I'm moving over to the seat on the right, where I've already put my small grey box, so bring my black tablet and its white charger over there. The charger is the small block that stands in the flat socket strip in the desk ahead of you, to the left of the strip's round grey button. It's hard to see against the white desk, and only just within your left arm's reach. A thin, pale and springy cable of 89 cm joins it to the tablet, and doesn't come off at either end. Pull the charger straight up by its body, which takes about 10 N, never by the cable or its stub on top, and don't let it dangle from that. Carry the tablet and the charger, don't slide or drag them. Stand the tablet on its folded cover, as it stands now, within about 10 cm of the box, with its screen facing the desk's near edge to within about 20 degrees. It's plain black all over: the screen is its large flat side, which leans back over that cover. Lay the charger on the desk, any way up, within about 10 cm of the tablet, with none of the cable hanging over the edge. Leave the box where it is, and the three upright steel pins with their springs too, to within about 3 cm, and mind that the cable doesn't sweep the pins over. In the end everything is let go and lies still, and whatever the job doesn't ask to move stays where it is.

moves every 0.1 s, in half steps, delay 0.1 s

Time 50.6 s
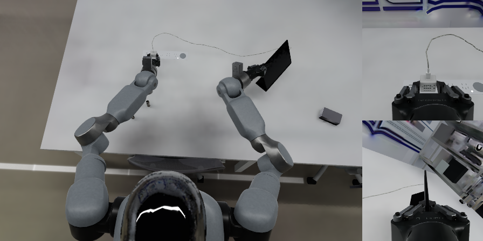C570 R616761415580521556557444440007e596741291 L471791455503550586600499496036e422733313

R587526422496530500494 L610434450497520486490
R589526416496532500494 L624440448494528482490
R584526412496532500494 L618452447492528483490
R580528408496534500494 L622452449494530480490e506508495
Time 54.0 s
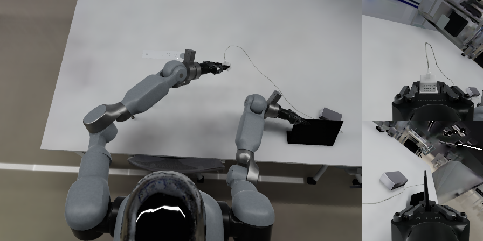C570 R663786350594521474492438422007e567759281 L562756414580544541560449438036e432723322

R500514498
R500512498
R500516498
R500522498500500500494
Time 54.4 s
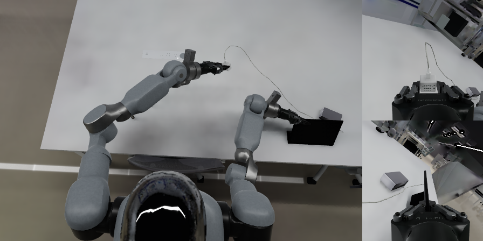C570 R663786350595520474492438422007e566758282 L562756414580544541560449438036e432723322

R498524496
R500500500500500500494
hold
hold
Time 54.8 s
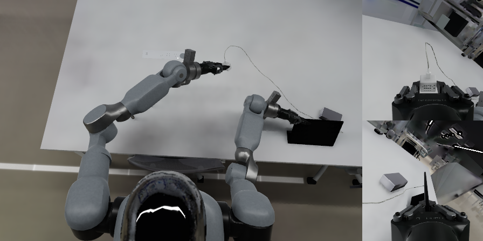C570 R663786350595518474490438422007e566758282 L562756414580544541560449438036e432723322

R500504500
R500504500
R500504500500500500540
R500504500500500500540
R500504498500500500533
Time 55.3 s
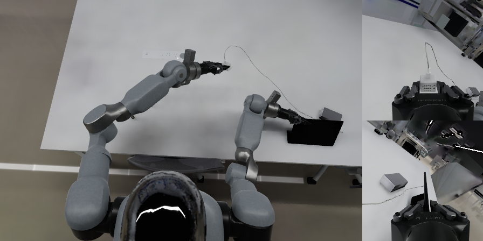C570 R663786350595518474490439422023e566758282 L562756414580544541560449438036e432723322

R500506498500500500514
R500506498
R498504498
hold
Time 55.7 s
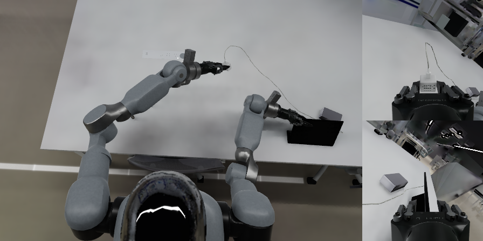C570 R663786350595518474490439421046e566758282 L562756414580544541560449438036e432723322

hold
R501488510500496496500
R502474522499492490500
R494450543501480484500
R483434558502468482500
